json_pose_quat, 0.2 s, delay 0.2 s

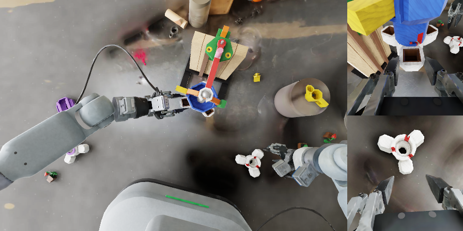R 268 -295 116, -10 21 -97, 58 80 12, 60. L 381 86 259, 34 -80 -50, -93 -37 -4, 40. Camera 289 69 967, 5 7 -100, 23 -97 -5
{"right": {"position": [0.268, -0.295, 0.116], "rotation": [0.080, -0.301, -0.946, -0.087], "gripper": 0.060}, "left": {"position": [0.381, 0.086, 0.259], "rotation": [0.267, 0.712, -0.492, 0.423], "gripper": 0.040}}

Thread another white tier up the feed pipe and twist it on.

{"right": {"position": [0.267, -0.292, 0.100], "rotation": [0.082, -0.274, -0.957, -0.055]}, "left": {"gripper": 0.000}}
